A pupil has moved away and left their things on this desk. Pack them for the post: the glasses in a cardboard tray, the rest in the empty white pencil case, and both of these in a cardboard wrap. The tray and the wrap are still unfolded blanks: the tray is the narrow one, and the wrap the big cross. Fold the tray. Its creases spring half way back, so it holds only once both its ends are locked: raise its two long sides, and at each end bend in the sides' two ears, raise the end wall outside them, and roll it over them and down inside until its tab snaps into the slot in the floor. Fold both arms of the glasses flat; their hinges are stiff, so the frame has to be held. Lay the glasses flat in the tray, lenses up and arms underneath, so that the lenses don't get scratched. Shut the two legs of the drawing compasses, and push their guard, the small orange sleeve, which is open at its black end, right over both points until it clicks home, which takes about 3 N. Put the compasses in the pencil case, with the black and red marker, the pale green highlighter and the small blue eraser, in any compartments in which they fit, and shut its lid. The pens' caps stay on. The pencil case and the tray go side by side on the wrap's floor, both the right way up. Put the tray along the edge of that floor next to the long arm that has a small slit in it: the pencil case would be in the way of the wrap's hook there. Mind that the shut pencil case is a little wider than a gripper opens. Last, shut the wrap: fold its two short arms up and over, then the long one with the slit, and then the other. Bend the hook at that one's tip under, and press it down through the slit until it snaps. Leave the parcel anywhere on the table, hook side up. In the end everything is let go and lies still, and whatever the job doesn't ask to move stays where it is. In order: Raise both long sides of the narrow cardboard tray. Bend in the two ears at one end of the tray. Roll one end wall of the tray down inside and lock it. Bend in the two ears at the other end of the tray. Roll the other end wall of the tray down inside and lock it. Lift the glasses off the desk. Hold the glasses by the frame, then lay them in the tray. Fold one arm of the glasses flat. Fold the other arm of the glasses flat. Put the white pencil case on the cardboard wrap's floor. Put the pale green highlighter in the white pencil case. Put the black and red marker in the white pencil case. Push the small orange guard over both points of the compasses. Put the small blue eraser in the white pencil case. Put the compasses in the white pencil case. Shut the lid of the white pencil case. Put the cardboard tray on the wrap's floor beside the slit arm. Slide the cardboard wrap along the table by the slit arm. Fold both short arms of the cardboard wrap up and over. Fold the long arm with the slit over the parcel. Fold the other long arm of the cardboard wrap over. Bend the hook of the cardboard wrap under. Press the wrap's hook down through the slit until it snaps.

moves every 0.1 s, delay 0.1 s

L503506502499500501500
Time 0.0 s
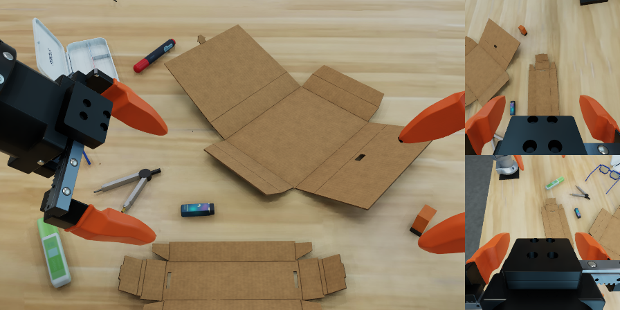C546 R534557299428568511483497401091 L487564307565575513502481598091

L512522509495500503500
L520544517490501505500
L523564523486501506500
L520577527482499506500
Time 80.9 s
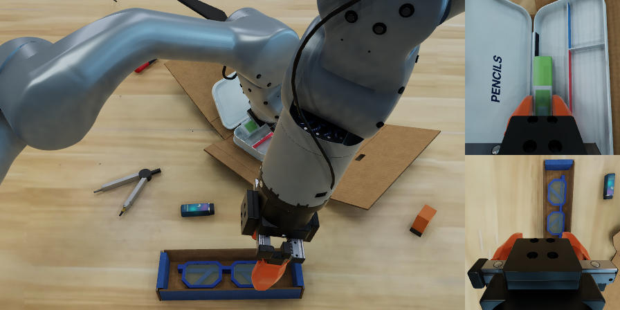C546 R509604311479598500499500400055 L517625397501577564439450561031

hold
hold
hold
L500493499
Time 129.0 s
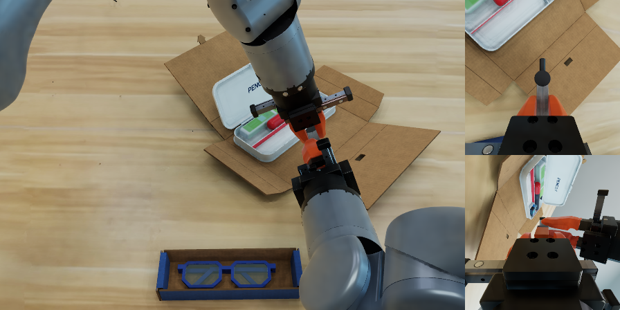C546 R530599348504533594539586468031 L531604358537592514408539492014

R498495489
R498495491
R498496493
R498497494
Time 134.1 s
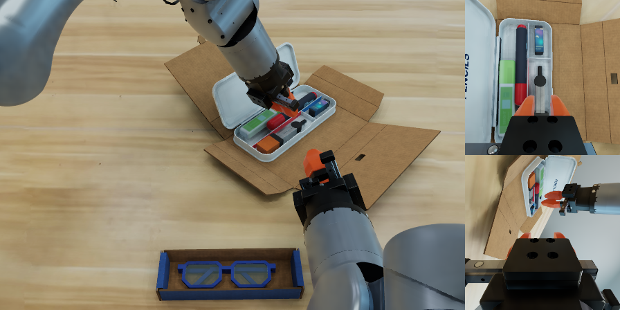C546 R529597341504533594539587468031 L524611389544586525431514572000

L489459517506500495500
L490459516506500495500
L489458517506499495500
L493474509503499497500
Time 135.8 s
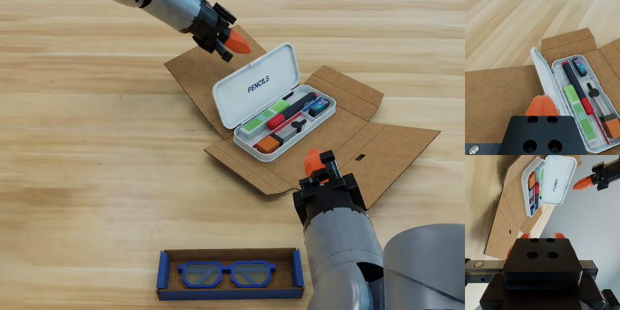C546 R529597341504533594539587468031 L507602414567567531459500591000

L497502502
hold
hold
hold
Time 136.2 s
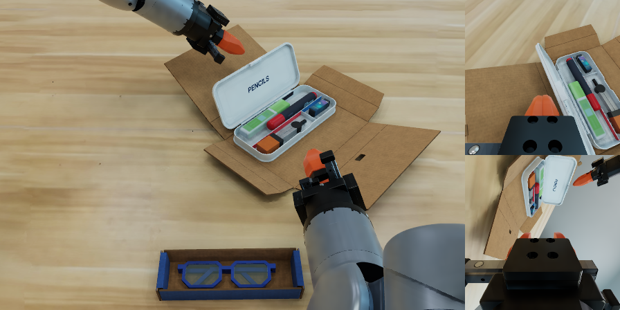C546 R529597341504533594539587468031 L507603415568567531459500591000

hold
L501505499
L502511498
L503515497
L504516496
L504516495
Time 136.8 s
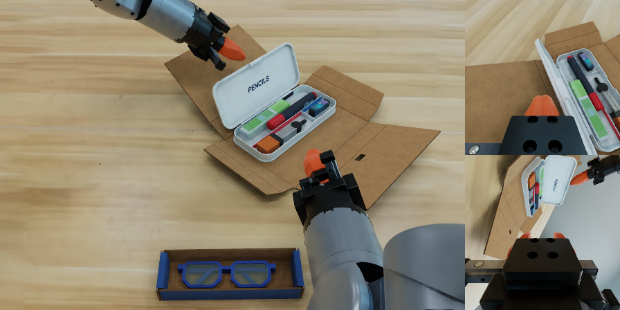C546 R529597341504533594539587468031 L507607414568567531458500591000

L503516495
L503513496
L506505494
L509498491
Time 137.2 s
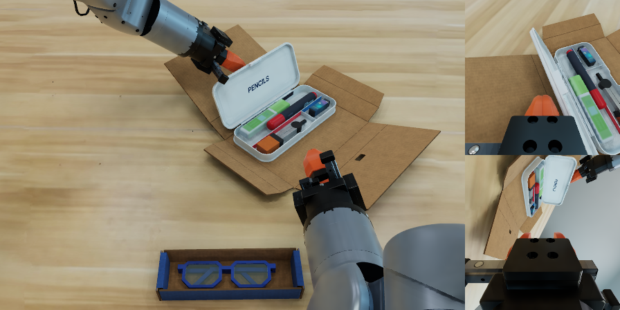C546 R529597341504533594539587468031 L508612413567567531458500591000

L511493489
L511492489
L508494493
L508496493
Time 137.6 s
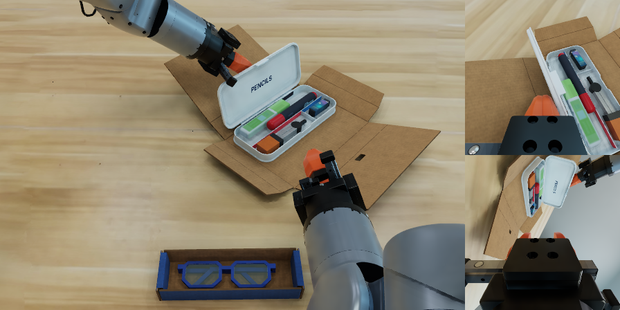C546 R529597341504533594539587468031 L512610409568567531458500591000

L510497491
L513496488
L511496489
L511497489
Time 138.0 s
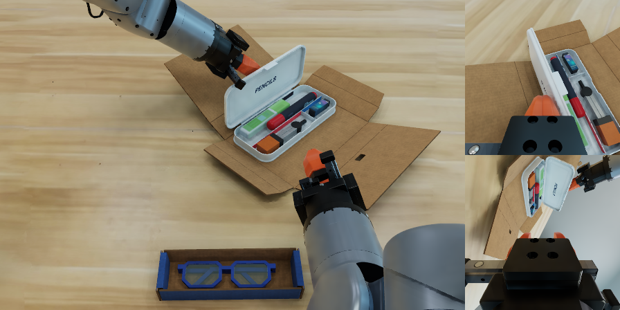C546 R529597341504533594539587468031 L516609406567567531458500591000

L511499489
L512500488
L508500491
L509501491
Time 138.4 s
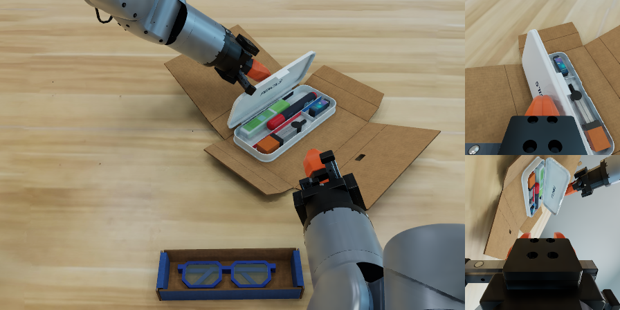C546 R529597341504533594539587468031 L519609402567567531458500591000

L510503491
L511504488
L507502492
L507503493
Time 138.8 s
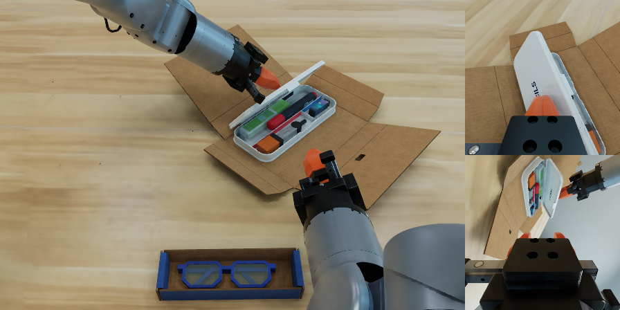C546 R529597341504533594539587468031 L522611399568567531458500591000

L508505493
L509507490
L506506493
L505506494
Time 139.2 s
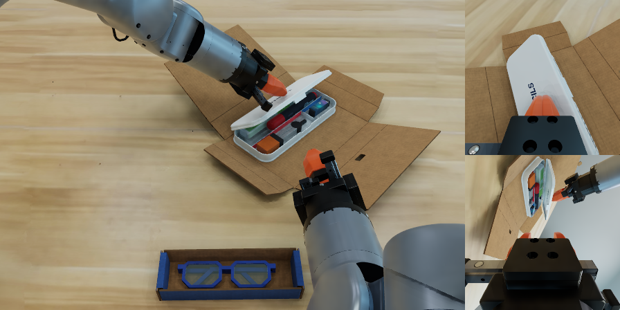C546 R529597341504533594539587468031 L525613396568567531458500591000

L505507494
L506508493
L506507494
L505506494
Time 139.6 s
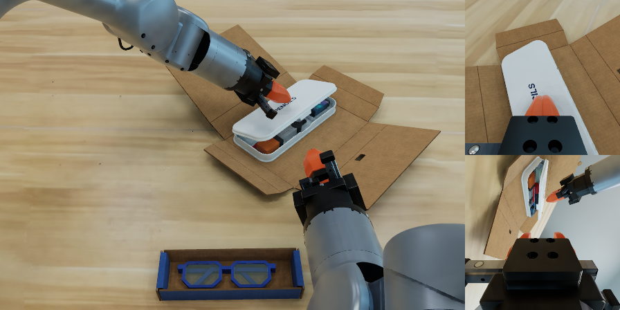C546 R529597341504533594539587468031 L527615395568567531458500591000

L504505495
L504505495
L504505496
L504505496
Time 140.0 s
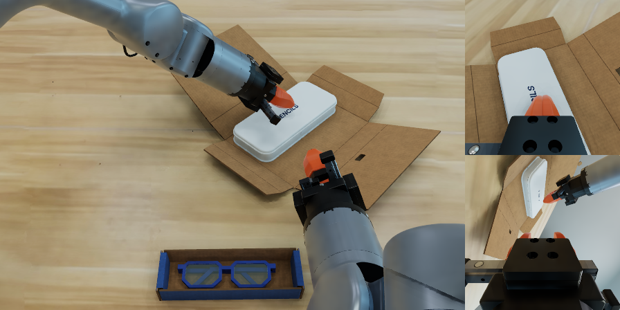C546 R529597341504533594539587468031 L528616393568567531458500591000

L503504496
L503504495
L504504496
L504504496
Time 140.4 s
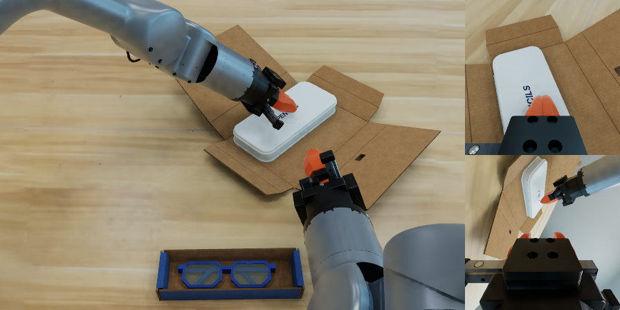C546 R529597341504533594539587468031 L529618392568567531458500591000

L503504496
L503505496
L504505496
L504504496
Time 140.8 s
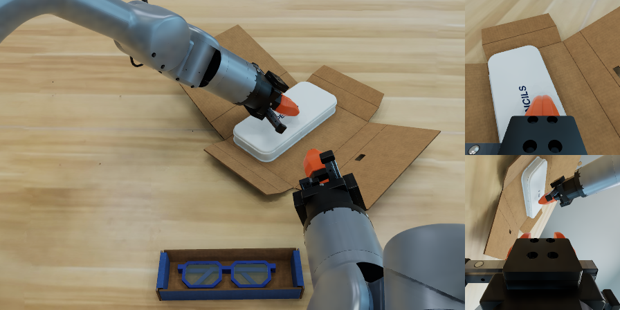C546 R529597341504533594539587468031 L530619391568567531458500591000

L502503497
L501502498
L501501498
hold
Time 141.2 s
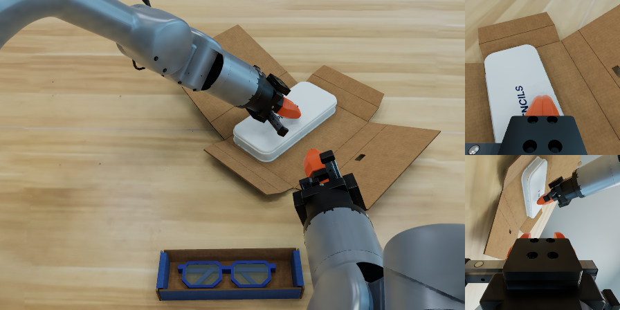C546 R529597341504533594539587468031 L531620391568567531458500591000

hold
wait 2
L500502500
L500504500
L499506500
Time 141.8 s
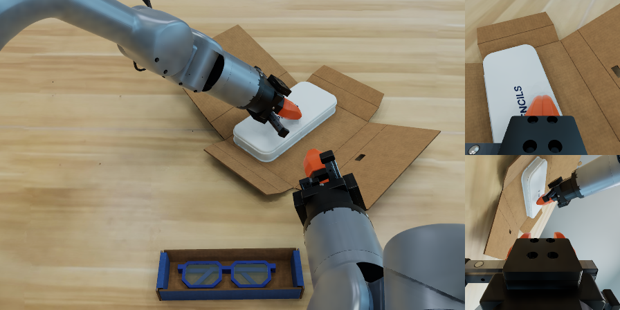C546 R529597341504533594539587468031 L531620390568567531458500591000

L499504500
L500504500
L500504500
L499506500
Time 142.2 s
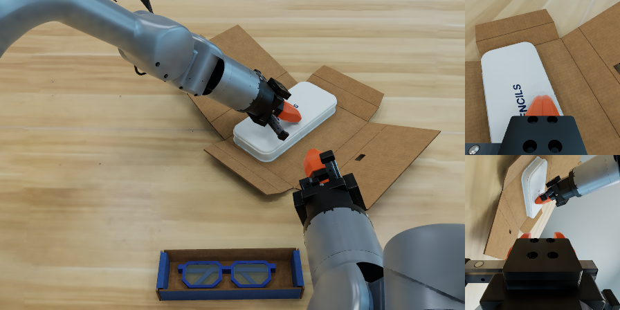C546 R529597341504533594539587468031 L531622391568567531458500591000

L499505499
L499505499
L499505499
L499505499
